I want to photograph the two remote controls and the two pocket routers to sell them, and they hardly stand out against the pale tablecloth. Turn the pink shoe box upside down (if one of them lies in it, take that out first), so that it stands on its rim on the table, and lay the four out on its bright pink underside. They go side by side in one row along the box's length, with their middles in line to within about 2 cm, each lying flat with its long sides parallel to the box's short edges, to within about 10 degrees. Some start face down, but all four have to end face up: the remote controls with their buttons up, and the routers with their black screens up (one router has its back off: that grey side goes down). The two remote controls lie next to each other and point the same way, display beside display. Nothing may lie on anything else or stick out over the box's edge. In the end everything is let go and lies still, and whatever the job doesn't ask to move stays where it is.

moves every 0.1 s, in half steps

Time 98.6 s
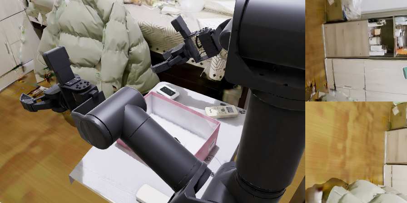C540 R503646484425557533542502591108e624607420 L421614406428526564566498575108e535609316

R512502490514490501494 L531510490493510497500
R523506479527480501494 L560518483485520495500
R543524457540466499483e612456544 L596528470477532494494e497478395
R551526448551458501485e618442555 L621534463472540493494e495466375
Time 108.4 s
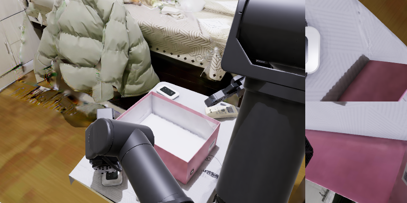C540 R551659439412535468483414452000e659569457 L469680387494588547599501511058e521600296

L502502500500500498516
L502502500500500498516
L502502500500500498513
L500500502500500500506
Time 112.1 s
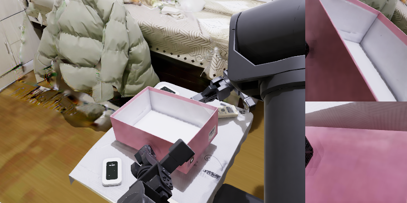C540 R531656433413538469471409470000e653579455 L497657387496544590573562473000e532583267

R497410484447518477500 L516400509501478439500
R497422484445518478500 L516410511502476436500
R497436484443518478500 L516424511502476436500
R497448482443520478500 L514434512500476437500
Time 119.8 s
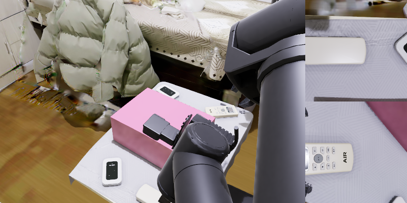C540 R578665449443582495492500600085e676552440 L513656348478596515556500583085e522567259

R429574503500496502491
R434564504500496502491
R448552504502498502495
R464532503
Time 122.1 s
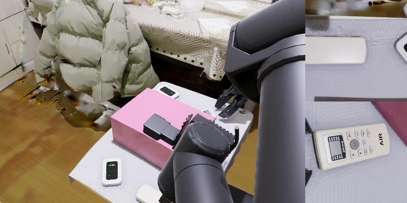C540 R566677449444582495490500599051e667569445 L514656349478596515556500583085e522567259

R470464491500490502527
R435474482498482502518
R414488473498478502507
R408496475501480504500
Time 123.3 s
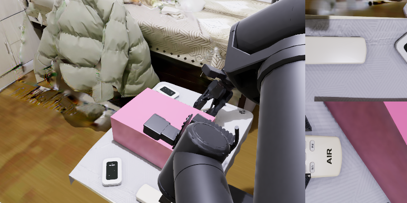C540 R544680442445582484472500596053e652583451 L514656349478596515556500583085e522567259

R495496497500500500480
R497498496498500500480
R495498497498500500480
R495496497
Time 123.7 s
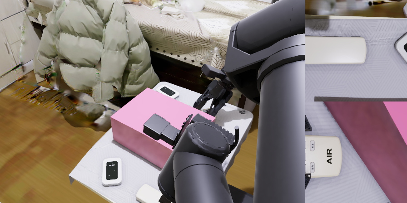C540 R544680442445582484472500596054e652583451 L514656348478596515556500583085e522567259

R495496497
R497496496
R495496497
R495496497
R497496496
R495496497
R495498497
R495496497
R498478500
R501460504
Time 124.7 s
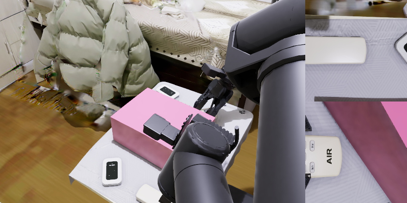C540 R544678442446583484472501596054e653581452 L514656349478596515556500583085e522567259

R507422513501492504490
R514396520501486504490
R518380521502478502490
R521376516502472502490
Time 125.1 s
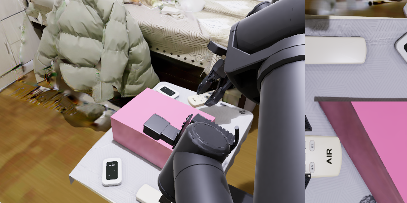C540 R548658445448582477461501592054e657569461 L514656349478596515556500583085e522567259

R506398491502470502490
R495422464500470502490
R473452420498468502490
R456476396500470502490
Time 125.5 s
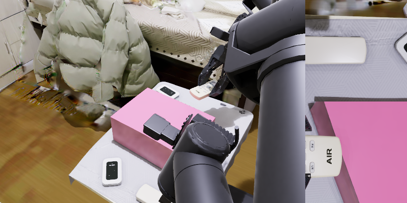C540 R546646436454583468443501582054e653562469 L514656349478596515556500583085e522567259

R444484376500468502490
R435484372499468504490
R429482363497468507490
R432484364497468505490
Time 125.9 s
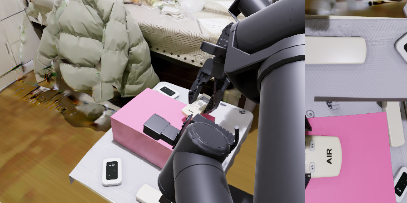C540 R536645412462583459428501569054e635580469 L514656349478596515556500583085e522567259

R446484386497472505490
R457488412499478504490
R479494453498488502490
R490492479
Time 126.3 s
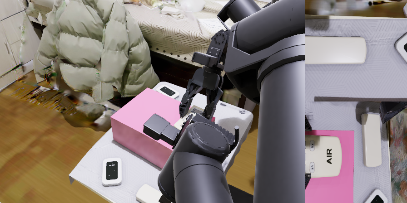C540 R529644398466582454420500560054e620589467 L514656349478596515556500583085e522567259

R497496496
R499494496
R499494494
R499494494
R499494494
R499494494
R499494494
R499496494
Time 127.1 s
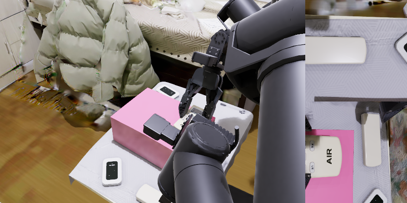C540 R529644398466582454420500560054e619589467 L514656348478596515556500583085e522568259

R499498496
hold
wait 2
R502514498 L494524503498500500496
R504528497 L491548506
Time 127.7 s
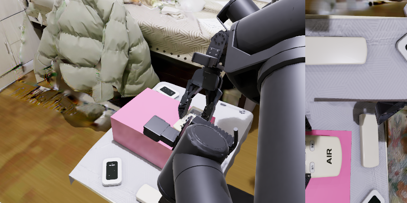C540 R529645397465581453420500559054e620589467 L513659349478596514556500583084e523570261

R506540501 L486578513500500500489
R504540501 L485596515500500498491
R505532503 L486586511500500498491
R503522504 L484566511500500500495
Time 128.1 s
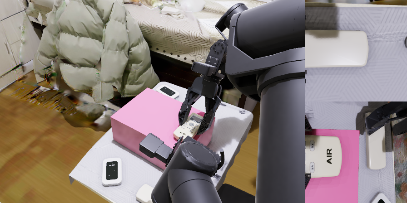C540 R529651397466582453420500559054e621589466 L510676351479597515557500582073e527579265

R503512504 L489544506
R500506502 L493528505
L497514505500500500460
L498506502500500500460
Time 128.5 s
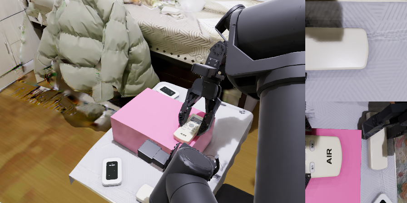C540 R529652397466582453420500559054e621589466 L509680352478597514557500582057e528582268

L498502502500500500466
L499500496500500500480
L500500498500500500479
L500500498500500500479
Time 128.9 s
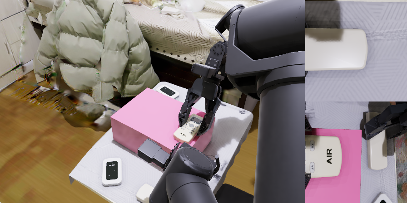C540 R529652397466582454420500559054e621589466 L509680352478597515557500582050e528582267

hold
hold
R500500502502502500514
R500500502502502500507
R502498500500500500505
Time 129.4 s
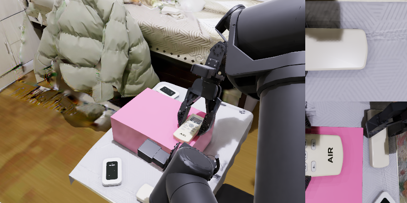C540 R529653398465582455420500560060e621589466 L509680352478597515557500582050e528582267

R502496498
R502482498
R502468498
R497456505487508498500 L500480500
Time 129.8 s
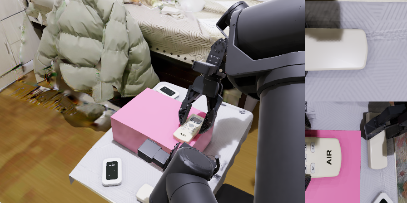C540 R530649397466582453421502561060e623589466 L509680352479597515556500583050e528581267

R496450509475516497500 L500460500
R496460521460530495505 L493432530519498492490
R497468529448538493505 L488414555536494485490
R503480538445542488507 L475404574550492483490
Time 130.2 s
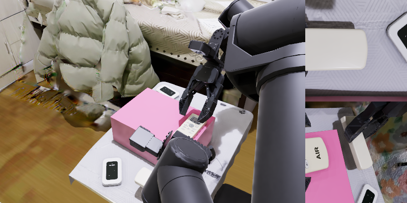C540 R529641400458566438435526571064e635589460 L508665360486594532553480582050e523574263

R503478536445542488505 L478404588561492476490
R500476535445542490506 L476404588563492476490
R500476535445542490500 L476406588561492476490e504480489
R500476535445542488506 L480410587560492474490e518512499
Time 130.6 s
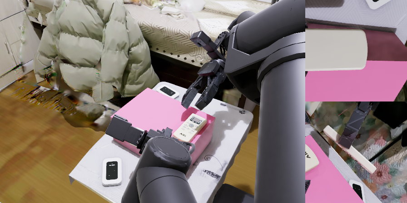C540 R529635405443542430459560569070e647590446 L505645380500570571541435564050e520566259

R498476535443542488505 L480414589560492472490
R498476535443540490506 L502426589557500469490
R500476535445540490505 L525432591557506465490
R500476535445542490506 L554448592553514459490
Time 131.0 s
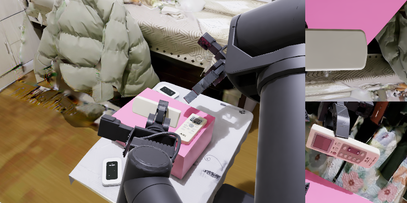C540 R528630411425519436482587546077e651593431 L509629398515533593521407529050e523576265

R500476535445542490505 L572456592553522457490
R500476535443540490506 L565468577542520466490
R500476535445540490505 L548476562532516474490
R501482528456534492505 L525486534518508486490
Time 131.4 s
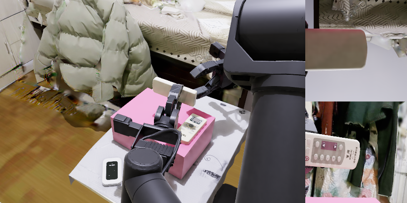C540 R528625417411503455498599512083e653593415 L522623412531501595501400501050e524591278

R502486522464526494500e522480478 L505496513
R501492514481514497500e522482506
R506502497
R502496498
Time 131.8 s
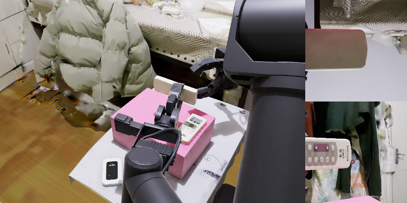C540 R528624420407500464500600500085e655591413 L522623412531500595500400500050e524592279

R500496500
R500494500
R500494500
R498494500
R498494500
R498494500
R498494502
R498494502
R500496500
R500496500
R485496497500500502496
R472494491
R455492486500500502489e486512521
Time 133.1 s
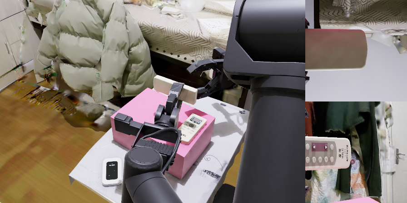C540 R524624419407500464500600500082e653593413 L522623413531500595500400500050e524592279

R446492484500500502491e483516528
R453494478500496502492
R460492481500498502495
R470494489
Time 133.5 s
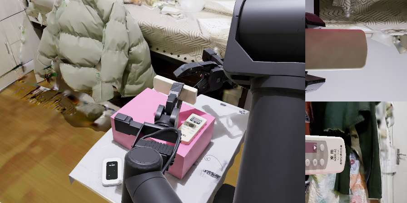C540 R516623415407500463500600500073e650596416 L522623413531500595500400500050e524592279

R478494492e496502523
R487496498500500500460e506496533
R499500494500498500460
R500498498500500500466
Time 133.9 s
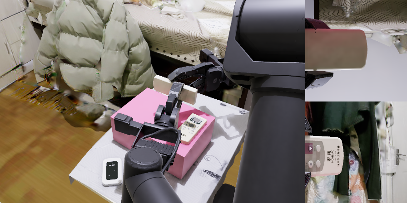C540 R514623415407500463500600500051e650596419 L522623413531500595500400500050e524592279

R500496500500500500480
R500496500500500502480
R500498500500500502480
hold
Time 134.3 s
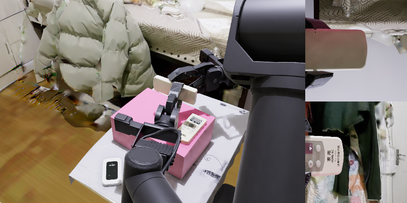C540 R513623415407500463500600501051e650596419 L522623413531500595500400500050e524592279

hold
hold
L500500500498500500524
L500500500500500500524
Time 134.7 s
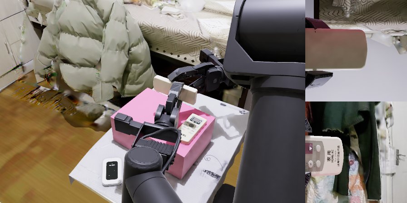C540 R514623415407500463500600501051e650596420 L522623413531500595500400500059e524592279

L502500498500500500521
Re505496517 L500502498498500500509
Re506494521 L490504469
R501498496 L481504441
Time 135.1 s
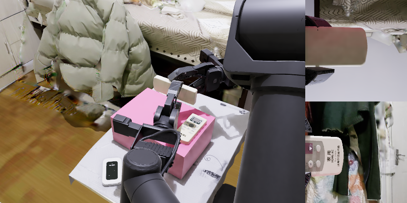C540 R514623415407500464500600501051e651595422 L520622409531499595500400499073e522590278

R517498503504496501490 L456522437490508520506
R535500512509492502490 L435534447479516539506
R523512504531478504490 L411540462474520556510
R500518488552466507490 L409546470471522562507
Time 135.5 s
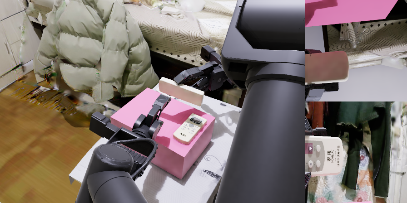C540 R518626414412505453497599516051e651593429 L508630399539524589530405513081e512581274

R485510485559460511490 L414546465471522562506
R484508481559458513490 L422548454469522563500
R482510481559458511490 L431546446469524563500
R484508481557458512490 L432546443471524562500
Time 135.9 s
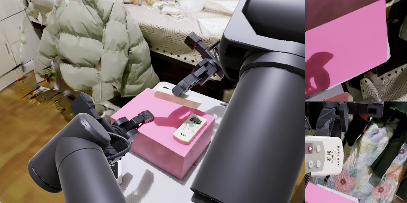C540 R516630410428524435480583553051e642593446 L492641389533560573571433523085e502573275

R485510483557456514490 L432548443469524561500
R487514486559458511490 L436548443469524561500
R490516490559458511490 L435544445471526560500
R492516491559458513490 L438546442469526561500
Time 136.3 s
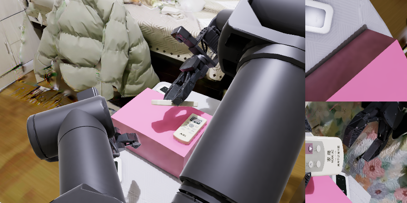C540 R514635408446549431455552572051e630591460 L477652377510585552596477519085e498568274

R495518493557458512490 L451538454475520550500
R497520494557456512490 L467530465482514536500
R496522499559456511490 L482516479489508518500
R498522498559458511490 L499504492497502505500
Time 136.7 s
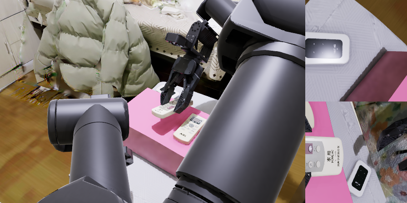C540 R514641408461573444431517570051e616586470 L471657371496591542599499512085e498567274

R497516496547464510490
R499512496536472507490
R498506498519486505490
R499498494504494501490
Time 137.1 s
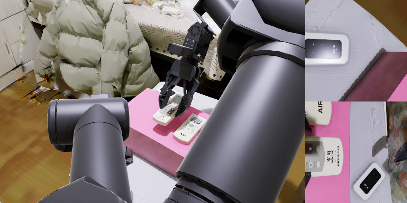C540 R514643408466582454420500560051e607583474 L471657371495590542599500512085e498567274

hold
hold
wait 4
R497512496 L497522515
R497528496 L495544529500502500500
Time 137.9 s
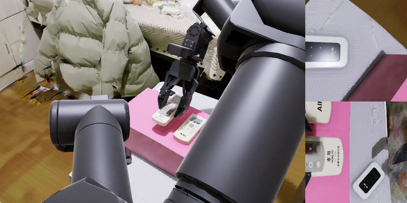C540 R513644408466582454420500560051e607583474 L470659372494590542599501511085e498570277

R501538496 L501574547499504496495
R501540496 L495590558500502498495
R502530498 L499580551500500498495
R504522497 L501566538
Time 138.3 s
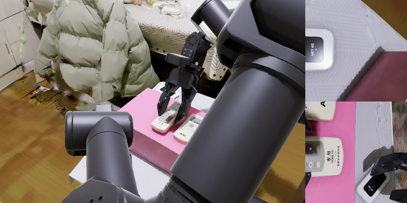C540 R513651407466582454420500559051e607584473 L469675382495591542599500510080e498581287

R502512500 L496544523
R502504500 L501528514
L499512506500502500460
L501506504500502500460
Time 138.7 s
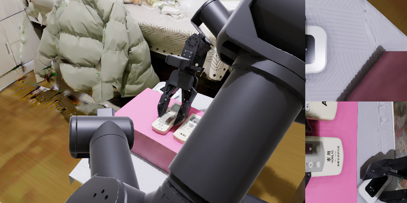C540 R513652407466582454420500560051e607584473 L469680385496591542600500509065e499584291

L500502502500500500465
L500502500500500498480
L500502500500500498480
L500502500498500500480
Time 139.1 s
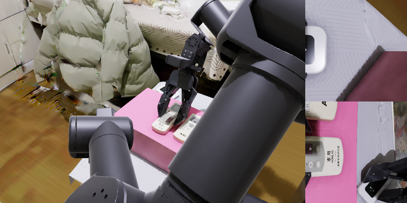C540 R513652407466582454420500560051e607584473 L469680385496591542600500509058e498584291

hold
hold
hold
hold
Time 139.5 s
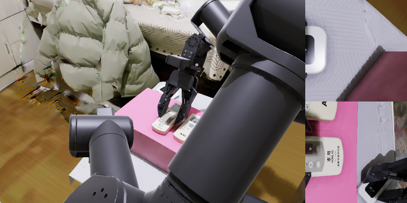C540 R513652407466582454420500560051e607584473 L469680385496591542600500509058e498584291

R500500500500502500514 L502482500
R500500500500502500507 L502462500
R500500498500500500505 L502416512502510500490
L506384521502522502490
